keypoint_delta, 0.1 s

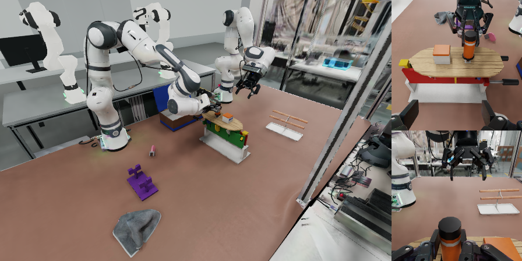R 132 508 966, 68 36 64, 69 -2 -72, 31. L 293 480 1061, -54 66 -52, -69 0 72, 85. Camera 775, 0 58 82, 100 0 0

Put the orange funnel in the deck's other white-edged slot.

R499505500509499491491500509 L500500500503500496497500503
